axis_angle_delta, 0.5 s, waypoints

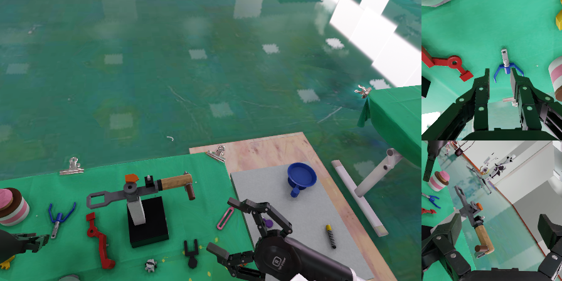R 404 -132 308, 60 80 8, 46 -41 79, 96. L 527 270 94, 43 -10 -90, 29 96 3, 27. Camera 220 -48 763, 63 -19 -75, -20 -98 7

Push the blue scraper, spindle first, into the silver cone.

right position: 0.0 0.0 0.0; rotation: -0.92 -0.03 -0.40 0.1; gripper: 9.6
left position: 3.2 0.9 -1.8; rotation: -0.16 -0.34 0.92 9.5; gripper: 2.6
